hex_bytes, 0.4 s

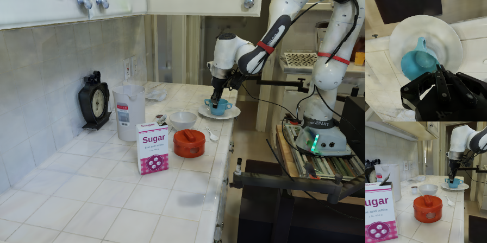R 161 459 1239, -6 96 26, -40 21 -89, 4. Camera 523, 0 40 92, 100 -1 0

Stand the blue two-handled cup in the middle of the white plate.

8027FC7FD800800800FFF
